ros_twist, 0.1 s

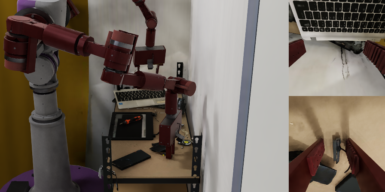R 523 -280 17, 0 0 -100, -34 -94 0, 32. L 440 379 121, -6 23 -97, -98 -22 1, 92. Camera 416 -1781 866, 0 93 -37, 100 0 0

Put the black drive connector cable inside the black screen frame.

right_twist: {linear: {x: 0.008, y: -0.003, z: 0.008}, angular: {x: 0.00, y: 0.00, z: 0.00}}
right_gripper: {position: 0.026}
left_twist: {linear: {x: 0.000, y: 0.000, z: 0.000}, angular: {x: 0.00, y: 0.00, z: 0.00}}
left_gripper: {position: 0.092}
